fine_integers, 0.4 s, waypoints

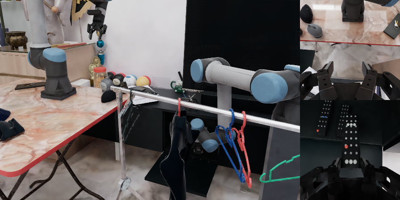R 336 -161 346, 52 2 -85, 4 -100 1, 40. L 381 572 1018, -48 0 -88, 0 100 0, 58. Camera -1228 -404 1229, 89 32 -33, 34 -94 0
33596,-16120,34624,-30156,-682,-8543,3971,38137,57215,101848,-38,-26448,-57,5754

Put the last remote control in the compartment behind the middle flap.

41824,-18480,29808,-29761,1006,-10556,0,38148,57210,101863,61,-26508,-113,5770
